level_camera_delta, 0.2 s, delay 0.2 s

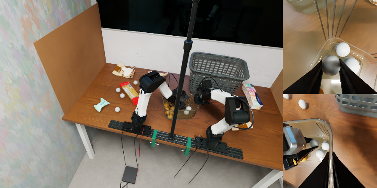R 413 900 899, -13 85 52, 99 13 3, 7. L 327 978 928, 58 75 32, 52 -3 -85, 34. Camera 1022, 0 68 74, 100 0 0

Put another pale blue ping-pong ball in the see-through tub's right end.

R501503498498500499493 L503499499501499499512
